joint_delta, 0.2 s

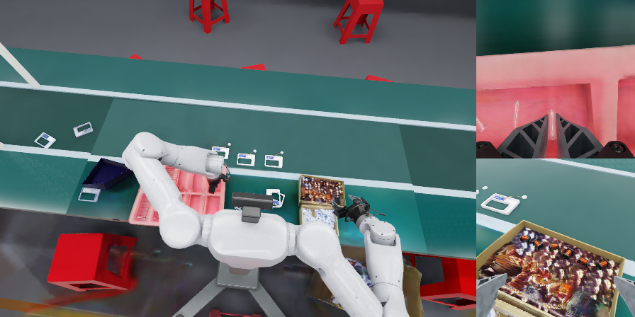R joints 6 49 -32 -119 50 8 33, 254 -410 179, 75 28 -59, 36 -93 1, 82. L joints -12 -50 52 -111 -54 41 -19, 308 176 37, 0 0 -100, -100 1 0, 5. Camera -152 30 1266, 46 3 -89, 10 -99 2

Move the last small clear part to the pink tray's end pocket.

L520492497514499494508495
